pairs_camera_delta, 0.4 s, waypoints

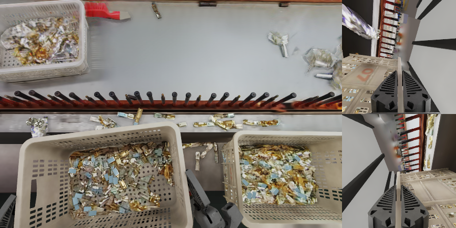R 56 196 585, -45 -88 15, -23 28 93, 15. L -477 263 557, 21 -96 19, -19 -23 -95, 16. Camera 1004, 2 -27 -96

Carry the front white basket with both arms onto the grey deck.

R: position x=+62 y=-75 z=-128 rotation rx=+1.1 ry=+0.3 rz=+0.5 grip=-15 | L: position x=+62 y=-80 z=-126 rotation rx=+1.0 ry=-0.2 rz=+0.5 grip=-16
